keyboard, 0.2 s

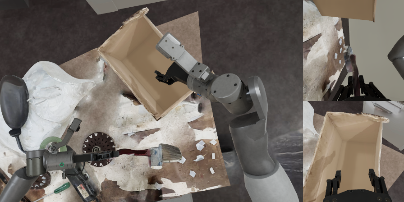R -48 623 152, -58 69 44, 62 3 78, 59. L -223 716 -128, 95 29 9, 29 -96 5, 13. Camera 875, -14 99 7, 99 14 0

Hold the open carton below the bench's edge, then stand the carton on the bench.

R> d17 f11 w40 e6 l2 L> d21 f2 w18 k1 e4 j2 x13
